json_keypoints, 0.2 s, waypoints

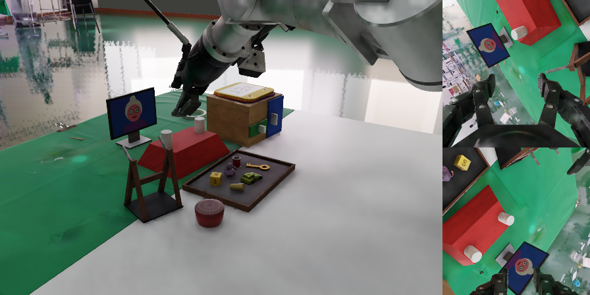R 481 -51 291, 67 29 -68, 44 58 68, 35. L 450 169 245, 72 -31 -62, -40 54 -74, 62. Camera -96 820 501, 50 -76 -40, -84 -55 0
{"right": {"points": [400.3, -85.0, 372.6, 469.1, -66.7, 272.1, 493.4, -34.6, 309.7]}, "left": {"points": [363.6, 206.1, 319.0, 433.8, 191.2, 214.4, 466.8, 146.5, 275.4]}}

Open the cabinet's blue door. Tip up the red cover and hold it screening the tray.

{"right": {"points": [400.2, -72.8, 382.3, 465.7, -68.9, 278.3, 484.1, -26.4, 305.4]}, "left": {"points": [360.1, 214.7, 323.1, 432.1, 216.3, 218.6, 456.1, 153.8, 266.7]}}
